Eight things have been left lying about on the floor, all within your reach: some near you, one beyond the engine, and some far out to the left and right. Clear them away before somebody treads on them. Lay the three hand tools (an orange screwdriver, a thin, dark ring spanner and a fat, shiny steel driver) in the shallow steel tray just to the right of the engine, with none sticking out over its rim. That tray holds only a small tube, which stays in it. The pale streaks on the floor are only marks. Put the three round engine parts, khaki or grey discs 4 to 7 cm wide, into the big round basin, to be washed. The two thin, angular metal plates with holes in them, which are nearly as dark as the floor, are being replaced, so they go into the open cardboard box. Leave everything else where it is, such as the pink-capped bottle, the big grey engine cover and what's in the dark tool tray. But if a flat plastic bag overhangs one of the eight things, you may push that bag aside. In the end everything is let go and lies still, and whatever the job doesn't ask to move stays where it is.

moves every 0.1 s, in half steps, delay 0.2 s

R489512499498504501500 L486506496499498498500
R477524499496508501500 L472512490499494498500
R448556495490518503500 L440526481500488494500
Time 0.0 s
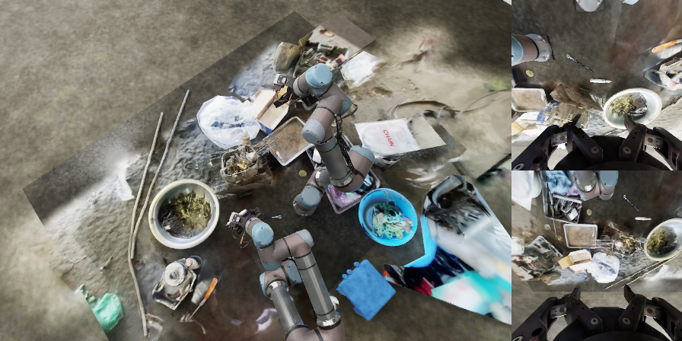C570 R524746426471589535423500436088 L478822308471588537422501437087

R423582494487526504500 L414540472500482492500
R393614493483536507500 L379556459498474488500
R369640489480544508500 L355568450498470486500
R354656488477550507500 L336576443499466484500
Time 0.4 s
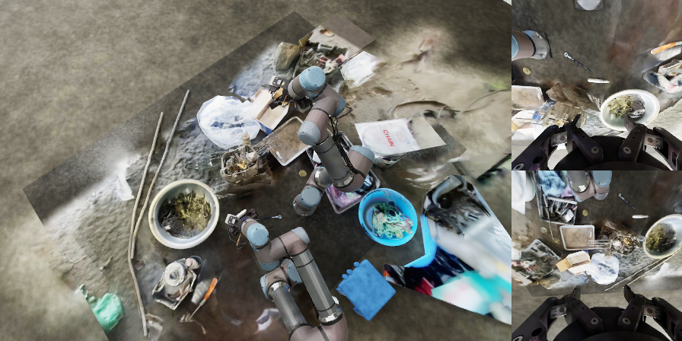C570 R520750425472590534420498439088 L474824307471589536424502435087

R345668486477554507500 L325580440499464484500
R343672487477556507494 L319582440499462484500
R339676486477558507494 L316584439499460484500
R339678486476560505493 L316588439497458484495
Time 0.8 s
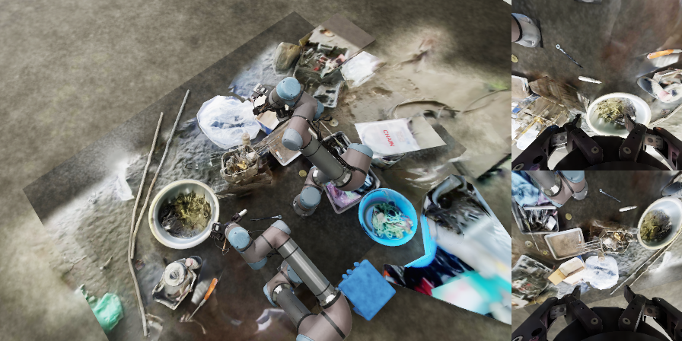C570 R502769424475592530410490458088 L454833300473591530435506424087

R339678486476560505490 L316588439497458484495
R339678486476562505500 L315590441497456484494
R338678484476564505500 L316592443497454484490
R338676484476566503500 L316592445495454485500
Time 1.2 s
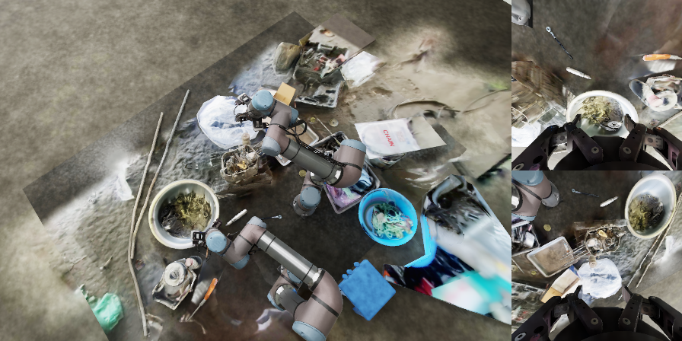C570 R483790423480594527403484483081 L432844293474593525450509414086

R337676485476568503500 L316594445495452485500
R337676485477570501500 L316594445493450485500
R337676485477572501500 L316594445494450487500
R336676483479572500500 L316592443494448487500
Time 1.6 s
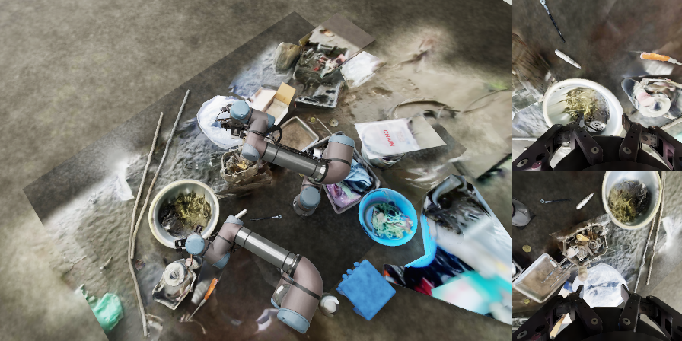C570 R463811421485596522402482512077 L410855287477595518467510406078

R336676483481572499500 L316592443495448489500
R337676485483570499495 L316592443495450489500
R335676485483570499495 L317594441493450490500
R337676485484568496493 L317594441493452492500
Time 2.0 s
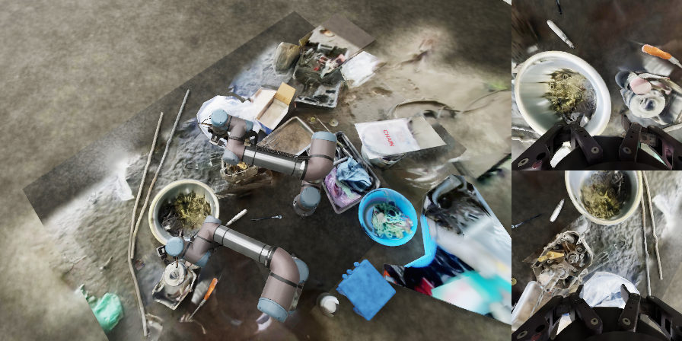C570 R444832419491598517410485542077 L388866281479597511489509401077

R337678485484566496490 L319596440494454494500
R339678486486566496500 L321598439494456494500
R341680485488564495500 L321600439494458495500
R343682487490562495500 L323602439494460495500
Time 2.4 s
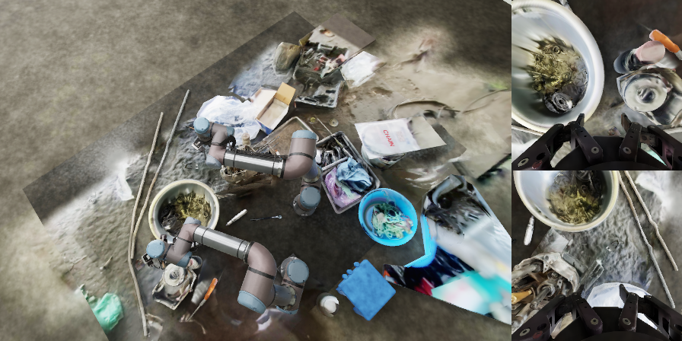C570 R424853418496599512426489566072 L366877274481598504509506401077

R345684486489562493500 L325604438494460495500
R348688488491560492500 L327608440493462496500
R350690487491558492500 L330612441493462498500
R362686487492554494500 L345612444493466498500
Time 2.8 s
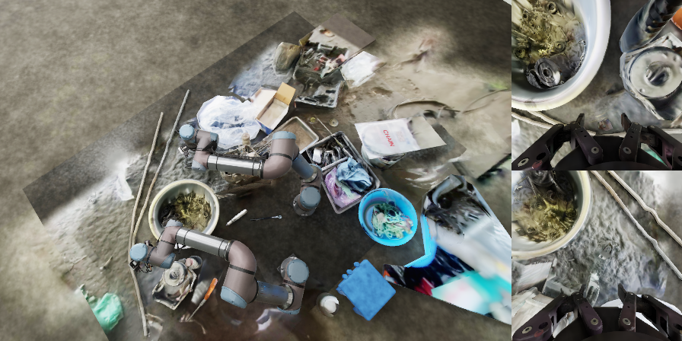C570 R405874416501600507446494584067 L344888267482598499526504403077

R376684490494548494500 L359612449495470497500
R405658491494538495500 L391600458496478499500
R431636494496528495500 L419588468498484499500
R456594494497518497500 L449564478498490501500
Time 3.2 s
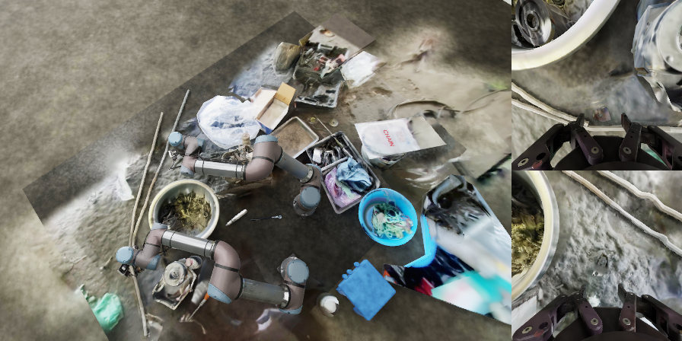C570 R390893415505600504464498593067 L327900261484599494538501408077

R474560497499510498500 L471542486500494500500
R487534498 L485524492
R493516498 L493512496
R498508499 L497506497
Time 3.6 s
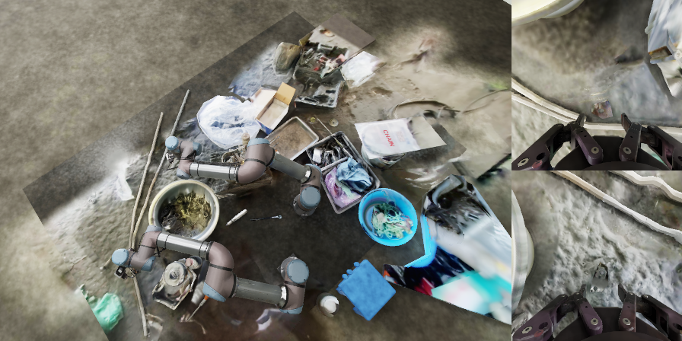C570 R382908415507600502474500597067 L318909258484598492544500410077

R498504499 L498504499
hold
hold
hold
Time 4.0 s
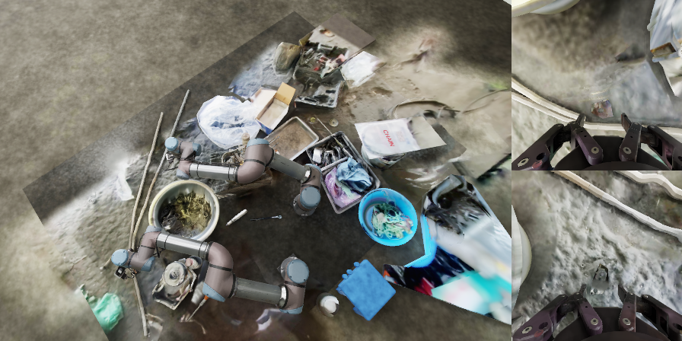C570 R381910415507600502475500597067 L317911257484598492545500410077

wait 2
R502520499 L500520500500496500500
R504542499 L498542499500492500500
R506566500 L494564495500492500500
R508584500 L492584494498494501500
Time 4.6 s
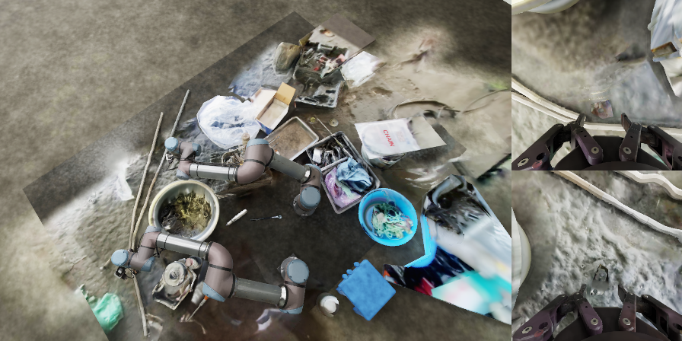C570 R381911414507600502475500597067 L317911257485599493545500411077

R506580500 L490576495
R506570500 L492566494
R506554500 L494550495
R504540501 L494538495
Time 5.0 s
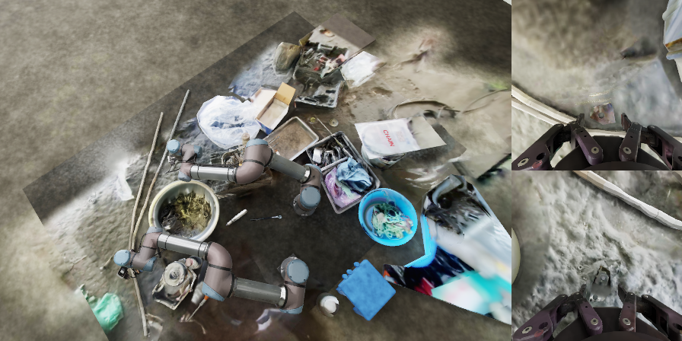C570 R381919414507600502475500597067 L316919257485598492548500412077

R504526501 L497524497
R504516501 L498516499
R502510501 L498508499
R502506501
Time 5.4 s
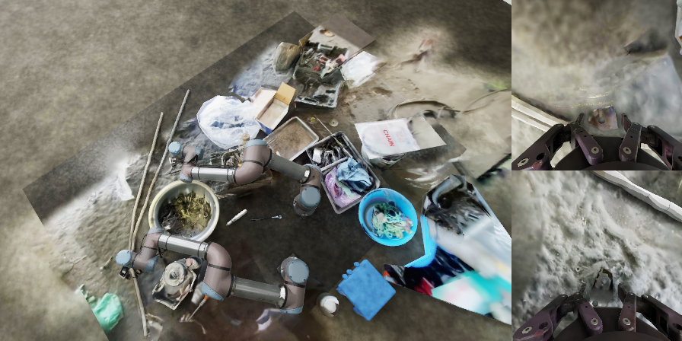C570 R382924414507600502475500597067 L315925256485598491548500412077

R502504501
hold
hold
hold
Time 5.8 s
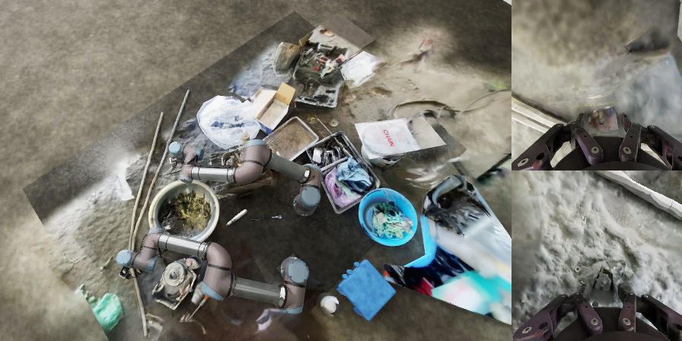C570 R382925414507600502475500597067 L315925256485598491548500412077

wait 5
R500500500500500500490 L502500499502500499490
R499500498500500500490 L502500499502500499490
R500500500500500500485 L502500499502500499485
R500500500500500500485 L501500502500500500485
R500500500500500500488 L501498502500500500486
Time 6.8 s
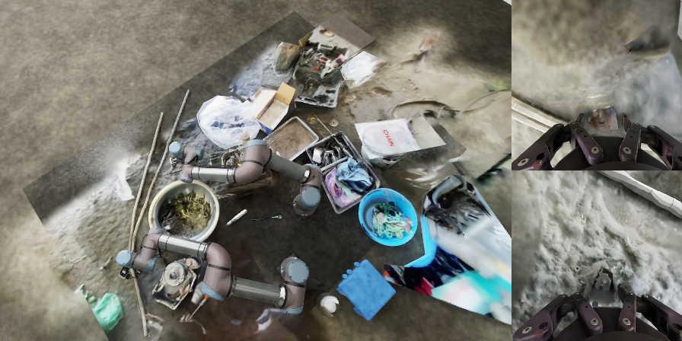C570 R382925414507600502475500597063 L315925256485598492548500412074

R500500500500500500490 L501498502500500500490
R500500500500500500488 L501498502500500500487
R500500500500500500489 L500498500500500500489
R500500500500500500493 L500498500500500500490
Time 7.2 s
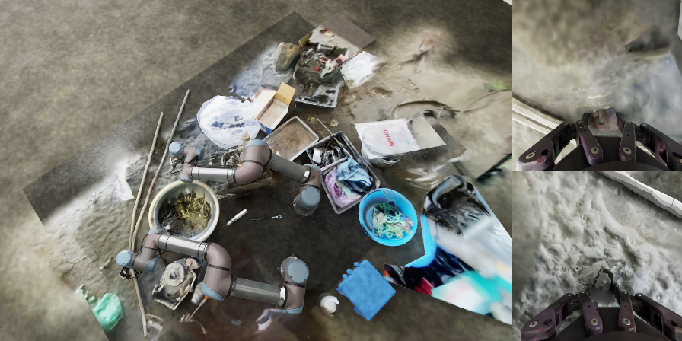C570 R382925414507600502475500597051 L315926256485598492548500412062

R500500500500500500493 L498498501500500500490
R500500500500500500493 L498498501500500500490
hold
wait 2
L502504499
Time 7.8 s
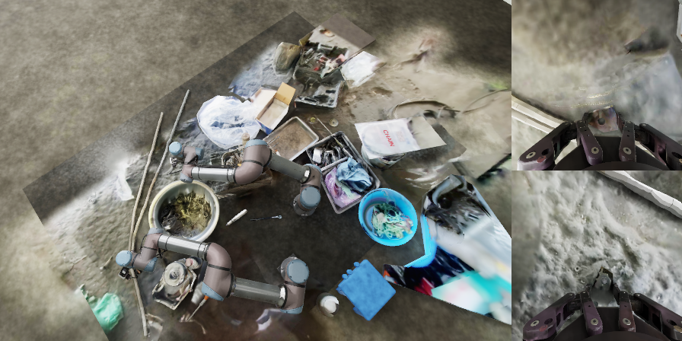C570 R382925414507600502475500597049 L315925256485598492548500412061

L502506499
L502504499
L502504499
hold
R500474500 L504486501
R500450500 L507466504
R514402506500496500460 L517432507
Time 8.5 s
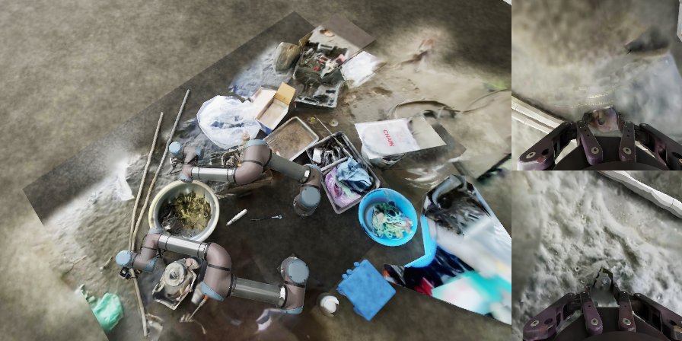C570 R382925414507600502475500597049 L315925256485599492548500412061

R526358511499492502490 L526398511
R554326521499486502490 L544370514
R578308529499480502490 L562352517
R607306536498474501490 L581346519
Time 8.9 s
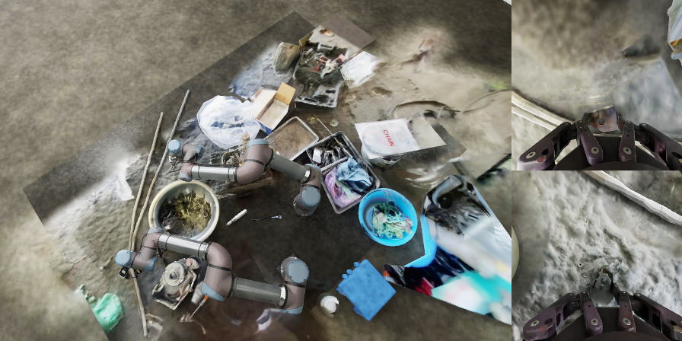C570 R384916415507600502474500597049 L317920257485599492548500412061

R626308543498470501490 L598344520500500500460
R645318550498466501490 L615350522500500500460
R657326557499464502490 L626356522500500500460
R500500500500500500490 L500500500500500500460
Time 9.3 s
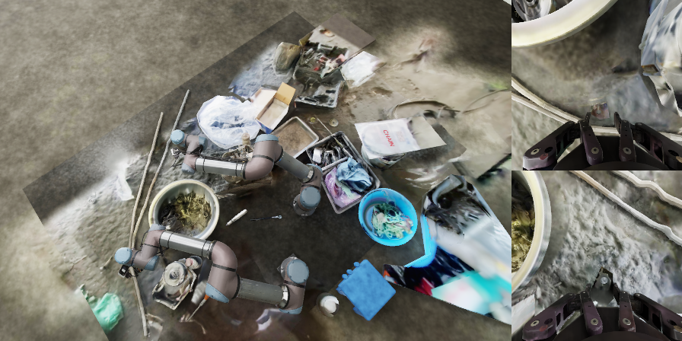C570 R395894419507600502465501594049 L326903259485599492548500412051

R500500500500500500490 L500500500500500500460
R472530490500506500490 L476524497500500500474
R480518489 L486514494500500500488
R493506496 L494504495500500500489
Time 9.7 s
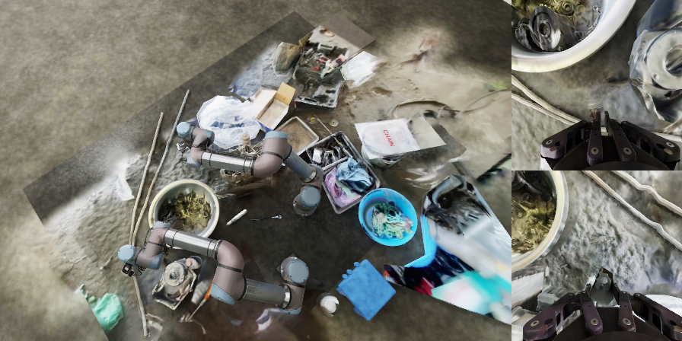C570 R403884422506600502459501591049 L332895261485599492548500412011

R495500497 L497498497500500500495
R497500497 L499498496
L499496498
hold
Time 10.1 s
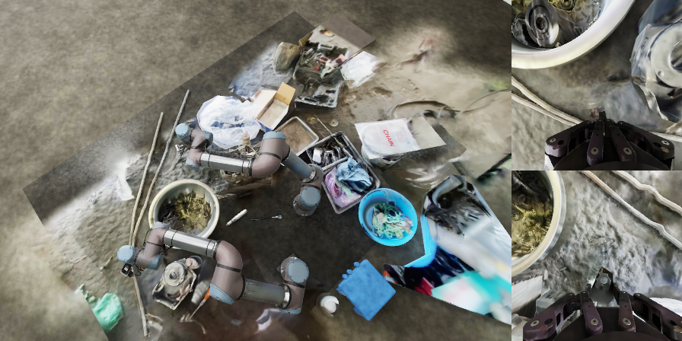C570 R402886422506600502460501591049 L331897260486599492548500412000

hold
hold
hold
hold
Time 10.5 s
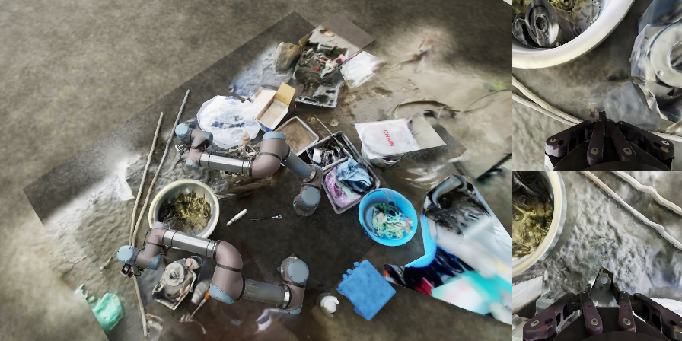C570 R401886421506600502459501591049 L331896260486599492548500412000

R507476510500498500490 L498500499500508500540
R516454518500496500490 L495500497499518498540
R544424547500488500490 L489502493501534498540
R571396575500480500490 L484506490501548496540
R602384601500470500490 L481516485500566494540
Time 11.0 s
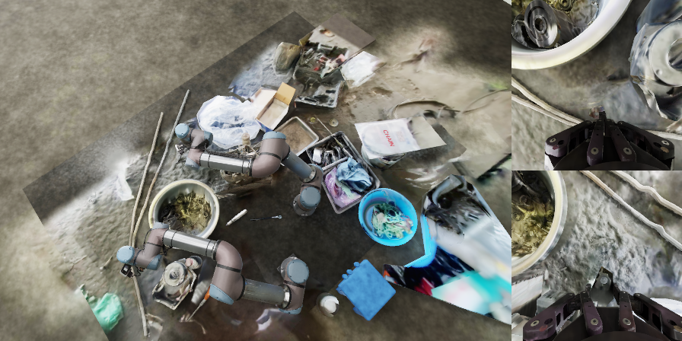C570 R401886421506600501459501591049 L331896260486599492546500411000

R624380619500464500490 L476520482500582494540
R644384630499460502490 L473526479501594496527
R658388634499456502490 L470530478503604495526
R670398632499454502490 L468536476503610497520
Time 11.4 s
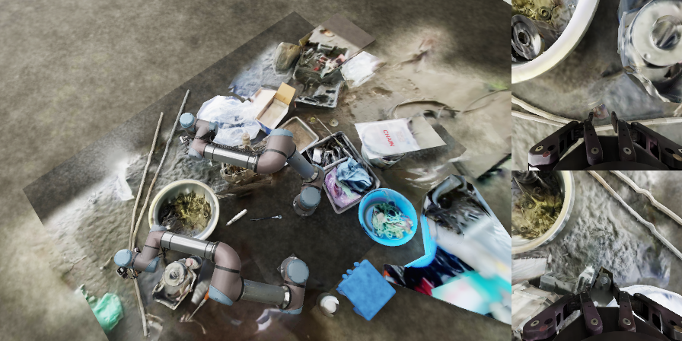C570 R410874431506600502451501587049 L329897259486599495526499403040

R679404628498452501490 L468540476504614499508
R690416616500448500490 L468544476502612501500
R701426604500446500490 L468546478503608503500
R713444584500444500490 L473548479504596505500
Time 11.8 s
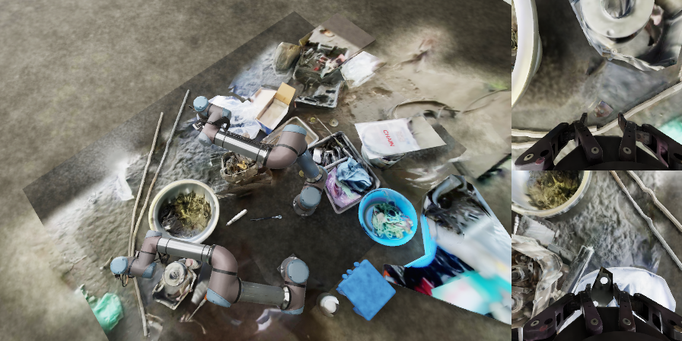C570 R428861447505600502436501577049 L325900256487599502483500402066

R723458566500442500490 L476546482504584505500
R730484547500440500490 L481542485503568503500
R734504534502440499490 L486538488501554504500
R731526532502440499490 L489532493501540504500
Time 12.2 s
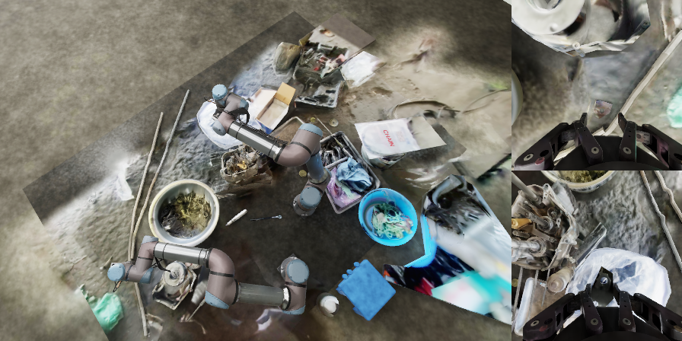C570 R452852459504600503420501560049 L322905253488599509443501418067

R730544535502440499490 L492526494501528502500
R723558552502442499490 L494524495501522502500
R716568566502444499490 L494522495501518502500
R704574589503442497490 L497518497501512502500
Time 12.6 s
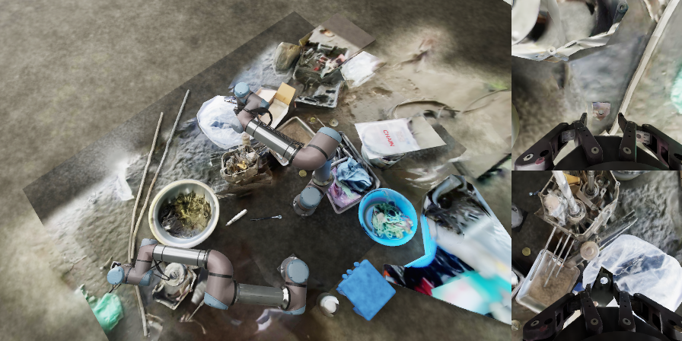C570 R480853463503600504408501538049 L320909252489599512426501432067

R695580604503442497490 L498514499500508500500
R679586623503436497490 L498510501
R667592637501432498490 L500508500
R627602643502422499490 L500506500
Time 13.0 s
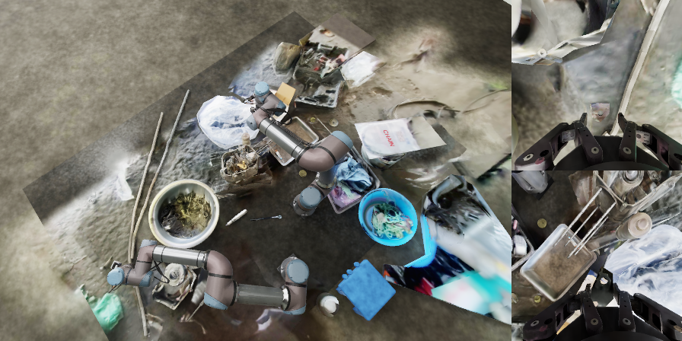C570 R507863474502600506401502512049 L319911251489599513422500438067

R592606646500414500490 L500504500
R543630627499412502490 L500504500
R502654610499412504490
R483676581499430504490
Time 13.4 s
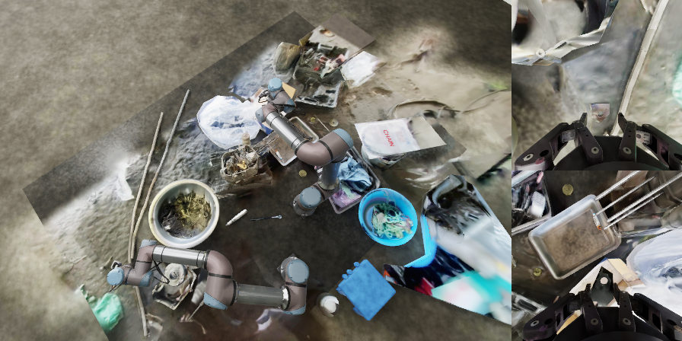C570 R523873488501600507401502485049 L319911251490599513421500438067

R475688556499446504490
R479670534499464502490
R486648517500478500490
R494612508500488500490
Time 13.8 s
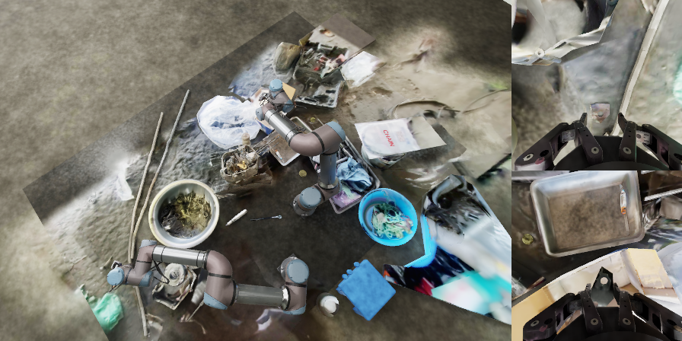C570 R522894502497600506413500451049 L319912251490599513421500438067

R499584502
R500554500
R500532500
R500518500500500500514
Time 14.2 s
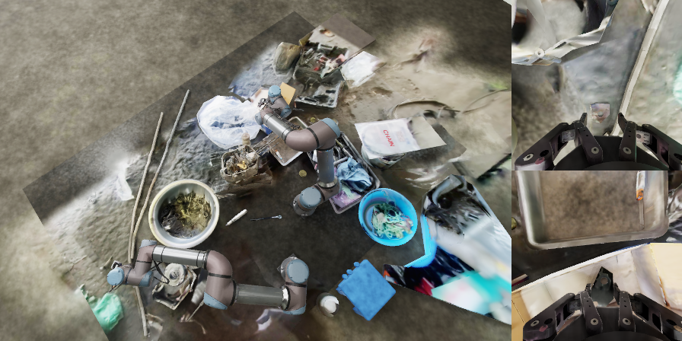C570 R521908503496600506416500446049 L319912251490599513421500438067

R502510499500500500514
R502506499500500500514
R502504499500500500514
R502502499500500500512
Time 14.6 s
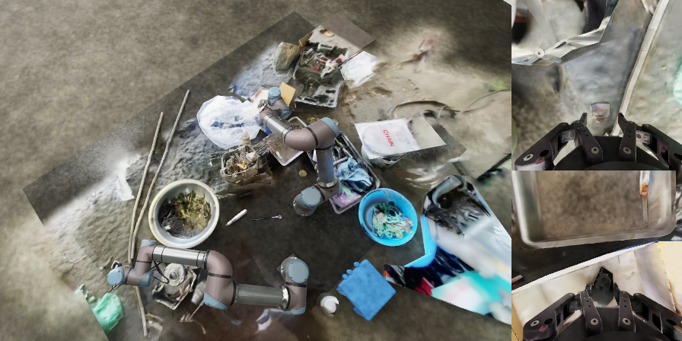C570 R521911503496600506416500445049 L319912251490599513421500438067

hold
hold
hold
R504476499 L500518506501494502500
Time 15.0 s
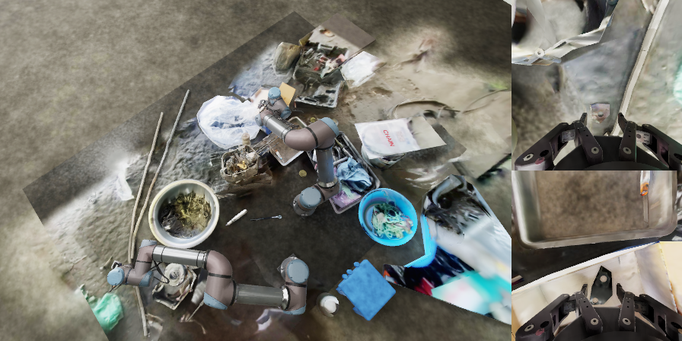C570 R521912503496600506416500445062 L319912251490599513421500438067

R505450496 L499538511501486502500
R524404495 L498560513501486502500
R539362497500498500500 L494576516501486502500
R580350497498496499500 L494570516500490500500
R618350498497494497500 L495566512
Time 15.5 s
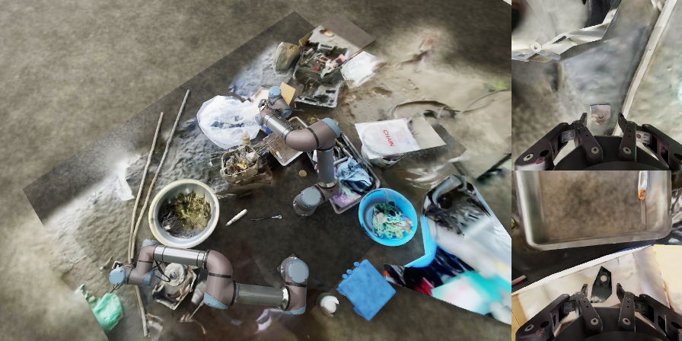C570 R522907503496600506416500445062 L319915252489598513424500435067

R661384501495492497500 L497554509
R693418504494490495500 L498542507
R713458507494488495500 L499528504
R726488509494488494500 L499518504
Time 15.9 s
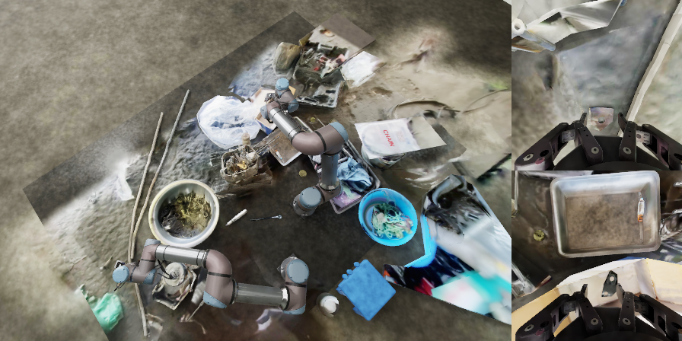C570 R535891503497600504418500443062 L318922253488598513426500432067

R731510511491484492500 L499512504
R736522512489482491500 L499508504
R732542513489482491500 L499506502
R728560515487482491500 L501504502
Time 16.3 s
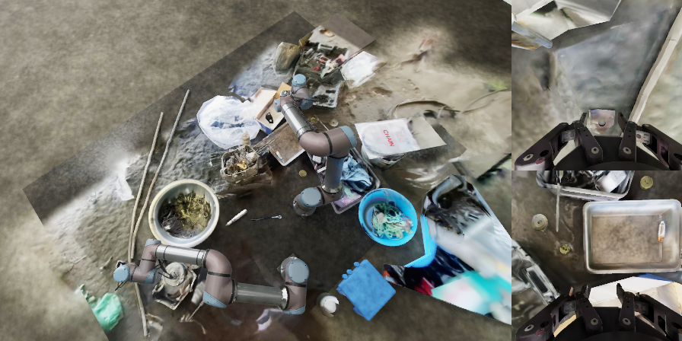C570 R558888503499600502420500440062 L318924254488598513426500432067

R703586514489486493500
R679608511492488494500
R630610507494492495500
R589604504497494497500
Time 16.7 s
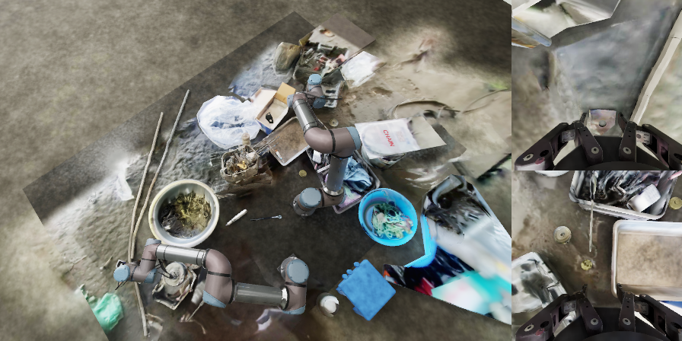C570 R588895505503600496425500433062 L318925254488598513426500432067

R552578501
R529550500
R515528500 L500496500
R508514500 L498494499
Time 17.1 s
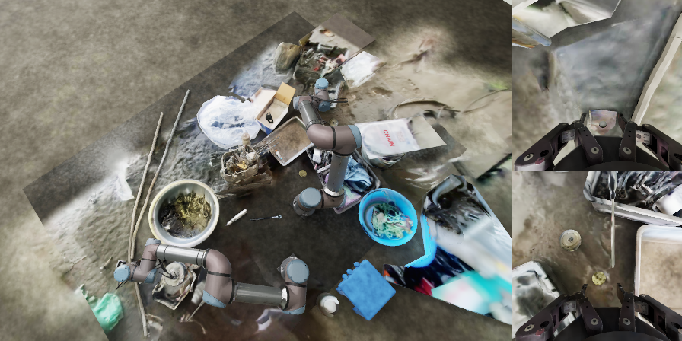C570 R601908506505600495427500431062 L318926254489599513426500432067

R504506499 L498494499
L498496499
hold
hold
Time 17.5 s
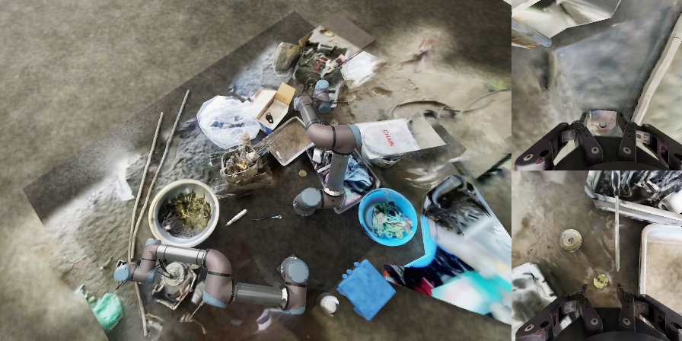C570 R602910506505600495428500431062 L318926254489599513426500432067

hold
hold
hold
L502504499
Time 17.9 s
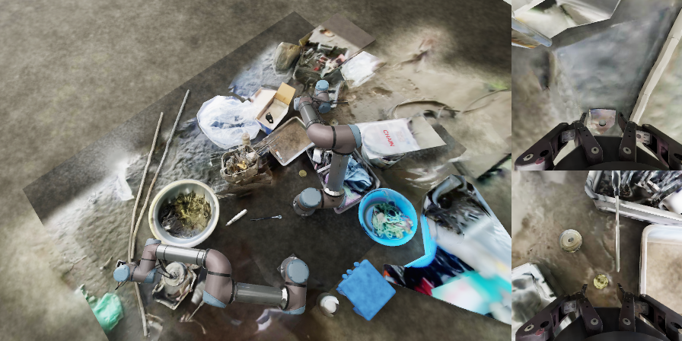C570 R602910506505600495428500431062 L318925254488598513426500432067

L502504501
R500520500 L502506501
R500540500 L502506501
R500564500 L501506502
R501582498 L501506502
R501576498
R503566497
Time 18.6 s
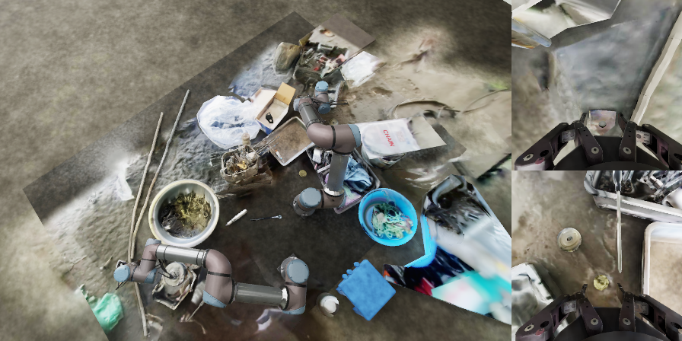C570 R602914506505600495428500431062 L318925254488599513426500432067

R503550497
R501536498
R501524498
R501514498
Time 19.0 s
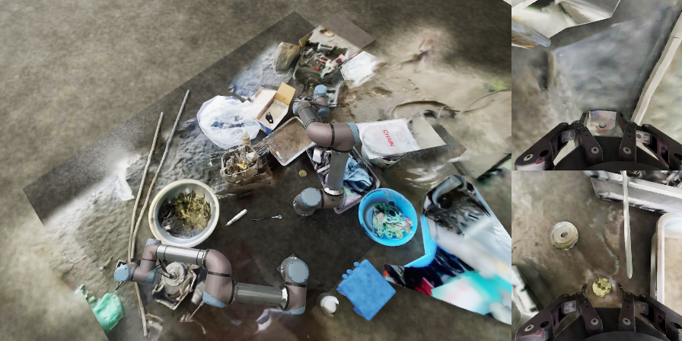C570 R602922506505600495428500431062 L318926254488598513426500432067

R500508500
R500506500
hold
hold
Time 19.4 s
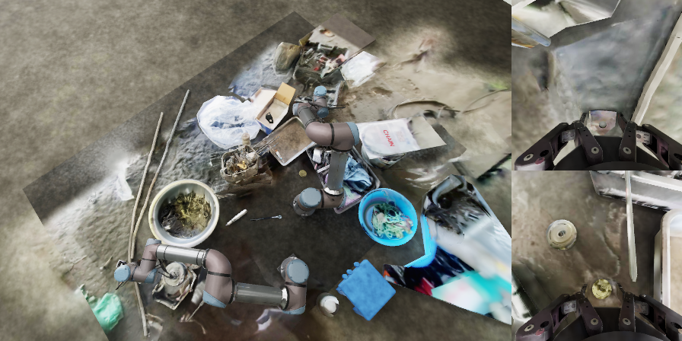C570 R602924505505600495428500431062 L318926254488598513426500432067

hold
hold
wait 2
R500498500500500500488 L500496500
R500498500500500500488
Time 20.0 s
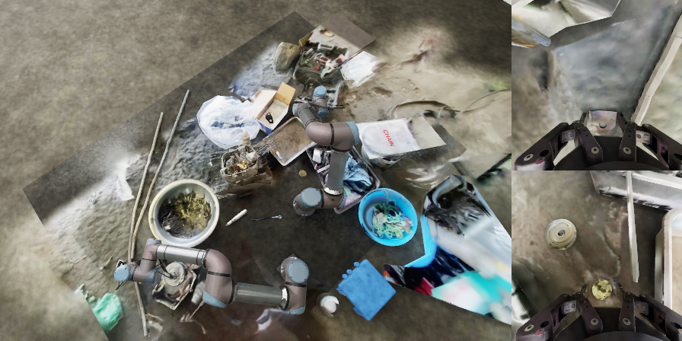C570 R602925506505600495428500431062 L318926254488599513426500432067

R500498500500500500483 L500496500500502500492
R500498500500500500483 L500496500500502500492
R500498500500500500487 L500496500500502500487
R500498500500500500490 L500498500500500500487
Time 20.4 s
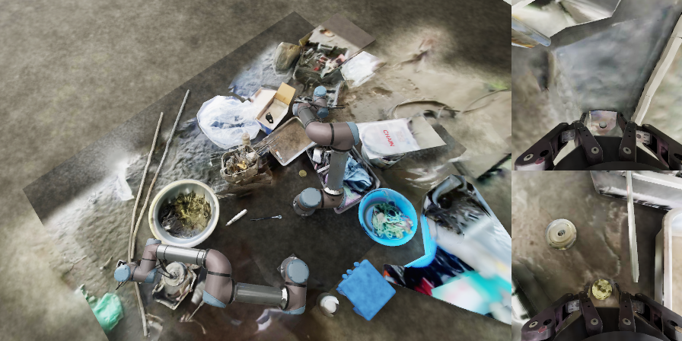C570 R602925505505600495428500431053 L318926254489599513426500432067

R500496500500500500488 L500498500500500500485
R500494500500500500489 L500500500500500500489
R500494500500500500491 L500500500500500500492
R501496502500500500492 L500500500500500500492
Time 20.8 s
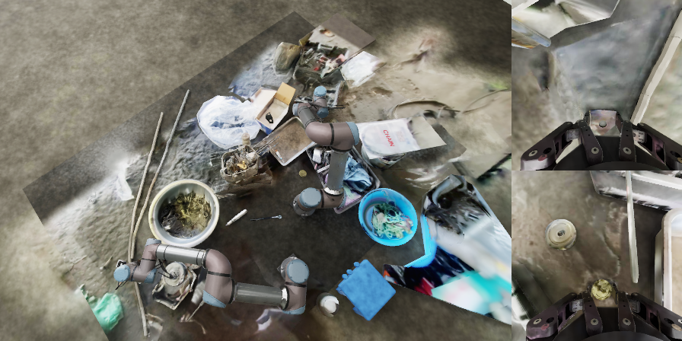C570 R602925505505600494428500431042 L318925254489599513426500433056

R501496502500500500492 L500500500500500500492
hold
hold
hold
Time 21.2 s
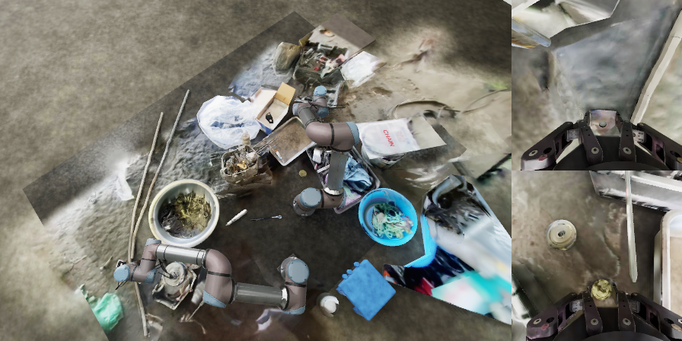C570 R602924505505600494428500431042 L318925254489599513426500433055

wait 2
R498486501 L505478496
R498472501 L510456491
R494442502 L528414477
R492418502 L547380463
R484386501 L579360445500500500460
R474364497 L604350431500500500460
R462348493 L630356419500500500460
